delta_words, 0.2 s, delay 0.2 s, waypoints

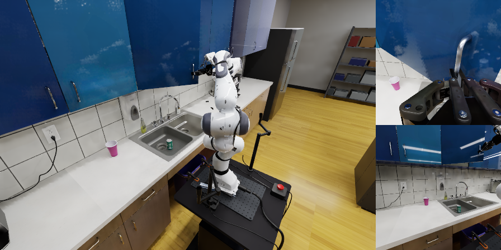R 40 316 1265, -83 29 48, 50 -1 87, 8. Camera 977, 0 51 86, 100 0 0

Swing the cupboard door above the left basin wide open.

R right 12 down 1 near 80 tipaway 1 ccw 4 tipleft 2 open 16
